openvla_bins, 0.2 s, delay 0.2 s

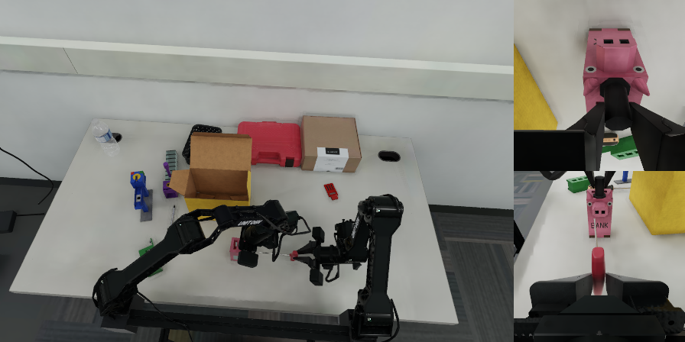R 136 291 1073, -88 15 46, 15 -82 55, 14. L -53 241 1050, -45 45 78, -12 83 -55, 18. Camera 1136, 2 -55 -84

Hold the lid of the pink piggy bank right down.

128 128 128 128 128 128 0 126 126 123 127 124 118 13
